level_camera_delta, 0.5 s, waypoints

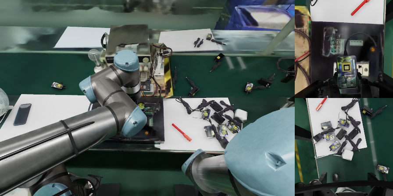R 561 446 307, 0 100 0, 19 0 98, 88. L -65 595 313, -1 100 -1, -1 -1 -100, 42. Camera 755, 0 85 53, 100 0 0

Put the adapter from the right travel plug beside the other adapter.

R500500500500500500500 L347463530501500507459
